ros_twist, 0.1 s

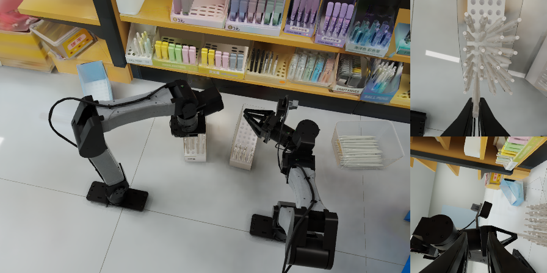R 234 -105 281, 39 92 7, 19 -1 -98, 23. L 197 69 178, 24 6 -97, 26 -97 1, 8. Camera -379 -109 1100, 52 12 -84, 21 -98 0

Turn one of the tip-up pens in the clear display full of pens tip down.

right_twist: {linear: {x: 0.000, y: 0.000, z: 0.000}, angular: {x: 0.00, y: 0.00, z: 0.00}}
right_gripper: {position: 0.024}
left_twist: {linear: {x: -0.001, y: 0.004, z: -0.015}, angular: {x: -0.05, y: -0.03, z: 0.00}}
left_gripper: {position: 0.000}
